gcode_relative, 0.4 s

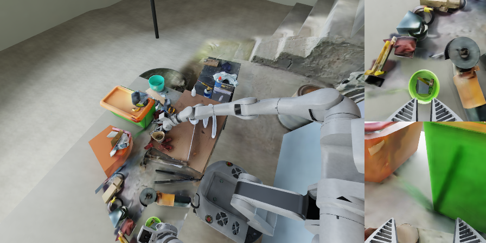R 786 -61 27, 72 38 -58, 49 -87 4, 79. L 405 419 220, 34 4 -94, 11 -99 0, 18. Camera 338 315 1007, 25 -46 -85, -88 -47 0

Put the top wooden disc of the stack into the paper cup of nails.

T1 G91 G1 X0.2 Y1.2 Z7.7 A0.0 B0.0 C0.0 S80.4
T2 G91 G1 X0.0 Y0.0 Z0.0 A0.0 B0.0 C0.0 S18.5
